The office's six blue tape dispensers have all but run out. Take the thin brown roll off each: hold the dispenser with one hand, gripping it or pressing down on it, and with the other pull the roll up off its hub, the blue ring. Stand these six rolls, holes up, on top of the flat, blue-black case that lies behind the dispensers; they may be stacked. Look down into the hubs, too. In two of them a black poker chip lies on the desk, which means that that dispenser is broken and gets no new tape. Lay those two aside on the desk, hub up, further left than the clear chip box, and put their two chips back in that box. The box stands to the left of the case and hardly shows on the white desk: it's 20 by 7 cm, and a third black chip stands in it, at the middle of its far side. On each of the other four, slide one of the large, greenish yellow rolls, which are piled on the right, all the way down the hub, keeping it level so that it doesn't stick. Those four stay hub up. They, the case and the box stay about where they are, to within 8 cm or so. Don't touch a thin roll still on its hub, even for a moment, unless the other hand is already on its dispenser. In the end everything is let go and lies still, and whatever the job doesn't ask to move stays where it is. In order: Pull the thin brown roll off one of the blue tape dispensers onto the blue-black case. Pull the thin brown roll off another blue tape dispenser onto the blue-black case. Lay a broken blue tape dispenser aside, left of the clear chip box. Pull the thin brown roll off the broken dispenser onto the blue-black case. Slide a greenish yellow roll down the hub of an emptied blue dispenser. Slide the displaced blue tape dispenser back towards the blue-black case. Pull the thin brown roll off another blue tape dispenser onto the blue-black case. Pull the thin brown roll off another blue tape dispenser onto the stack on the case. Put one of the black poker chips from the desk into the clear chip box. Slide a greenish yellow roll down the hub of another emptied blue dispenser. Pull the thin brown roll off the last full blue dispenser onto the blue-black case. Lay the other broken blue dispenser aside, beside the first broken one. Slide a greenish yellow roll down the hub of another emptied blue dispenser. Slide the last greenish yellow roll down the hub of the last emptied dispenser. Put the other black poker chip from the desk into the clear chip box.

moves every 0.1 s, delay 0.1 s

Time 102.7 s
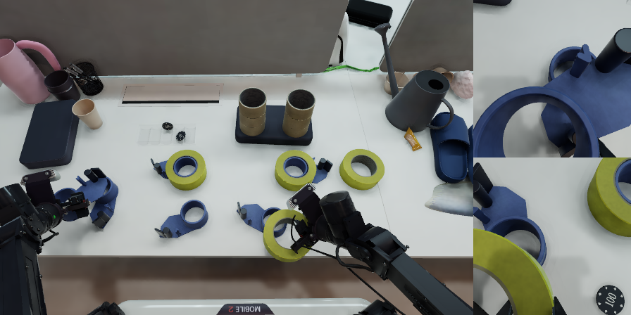C559 R531685315462577551578497563027 L379679320481578560595499530074

R489510528510500503490 L441507500500482501490
R495514515505500501490 L454520499500485501490
R499514507 L467531499501489501490
R500509506 L484539499500494500490
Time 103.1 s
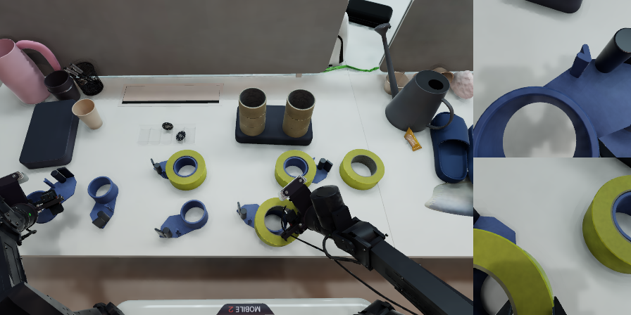C559 R528690321460573556578495562027 L361686320471577556588499547074

R500505508 L492540499500497501490
R499503510500500499490 L497538500
R499504510497500499490 L497537500
R500507508493500498490 L497527500
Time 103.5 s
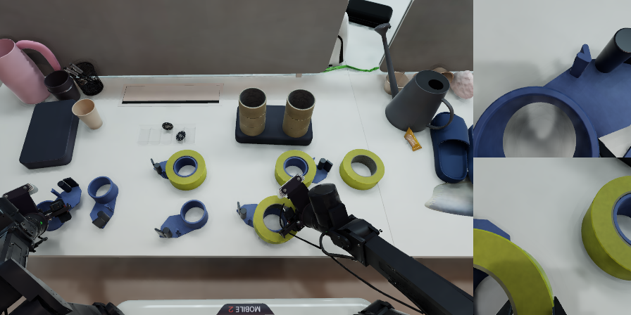C559 R527692325460573555578495562027 L360701320471578556588499548074

R500510505489499497490 L497519500
R500513503489499497490 L498509500501498501514
R501515501490499498490 L499504499500498500514
R502513499494500498490 L499502498499498500511
